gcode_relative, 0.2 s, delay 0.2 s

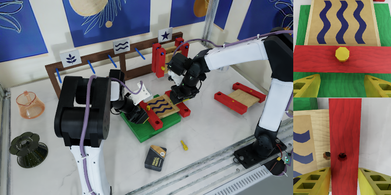R 316 -131 47, 23 9 -97, 8 -99 -8, 33. L 315 46 53, 6 -63 -78, -99 -11 1, 54. Camera -200 257 693, 65 -29 -70, -41 -91 0

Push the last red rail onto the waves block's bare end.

T1 G91 G1 X-2.6 Y11.0 Z3.3 A2.3 B0.5 C-0.1 S0.0
T2 G91 G1 X0.8 Y-7.5 Z8.3 A-2.2 B-0.8 C-0.9 S54.5
